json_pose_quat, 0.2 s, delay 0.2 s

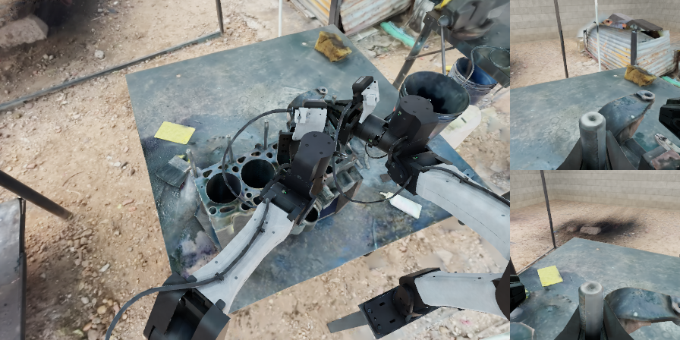R 426 -261 298, 89 44 -6, 44 -90 1, 8. L 422 -190 297, 92 -39 -6, -39 -92 -1, 9. Camera 47 69 773, 50 -20 -84, -37 -93 0
{"right": {"position": [0.426, -0.261, 0.298], "rotation": [0.154, -0.707, -0.168, -0.670], "gripper": 0.008}, "left": {"position": [0.422, -0.190, 0.297], "rotation": [0.132, 0.713, -0.148, 0.673], "gripper": 0.009}}

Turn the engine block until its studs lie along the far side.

{"right": {"position": [0.426, -0.266, 0.299], "rotation": [0.153, -0.707, -0.162, -0.672], "gripper": 0.036}, "left": {"position": [0.419, -0.190, 0.299], "rotation": [0.133, 0.711, -0.153, 0.673], "gripper": 0.036}}
